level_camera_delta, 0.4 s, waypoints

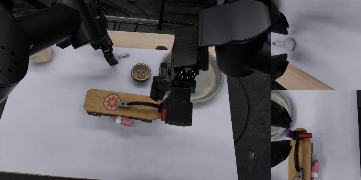R 95 592 238, 0 100 1, -99 -1 11, 30. L -86 709 467, 26 96 8, -26 -1 96, 49. Camera 759, 0 91 41, 100 0 0

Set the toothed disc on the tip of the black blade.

R500500500500500500499 L503515501500500500499
